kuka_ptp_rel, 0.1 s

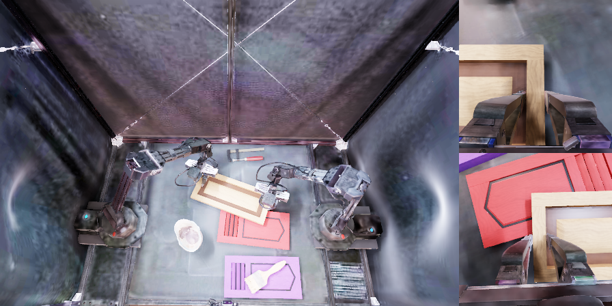R joints -37 11 37 38 60 -132, 83 -174 36, -54 18 -82, 35 94 -3, 24. L joints 43 36 -4 -18 89 157, 196 142 26, -56 18 -81, 35 94 -3, 24. Camera -217 4 1241, 43 0 -90, 1 -100 1

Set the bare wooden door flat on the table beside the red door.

R: PTP_REL {A1 0.01, A2 -1.08, A3 -0.32, A4 -0.41, A5 1.07, A6 0.93}
R: GRIP(0.0)
L: PTP_REL {A1 -0.04, A2 -0.69, A3 -0.27, A4 0.00, A5 0.88, A6 -0.34}
L: GRIP(0.0)
